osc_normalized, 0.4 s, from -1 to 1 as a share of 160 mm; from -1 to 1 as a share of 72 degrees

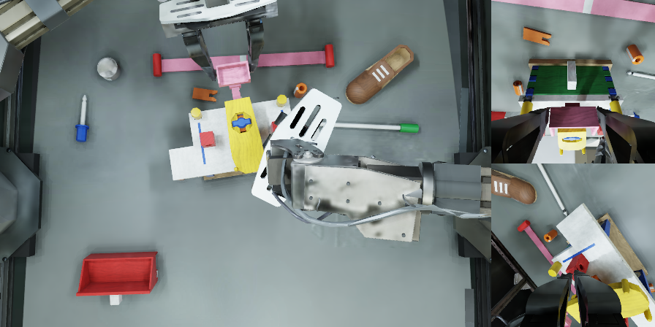R 115 -56 148, 37 0 -93, -80 50 -32, 0. L 205 19 148, -50 -13 -85, 19 -98 3, 47. Camera 24 -4 714, 7 0 -100, 0 -100 -1

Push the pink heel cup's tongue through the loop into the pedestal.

[0.000, 0.000, 0.002, 0.000, 0.000, 0.000, 1.00, -0.064, -0.013, -0.001, 0.000, 0.000, 0.000, 0.87]
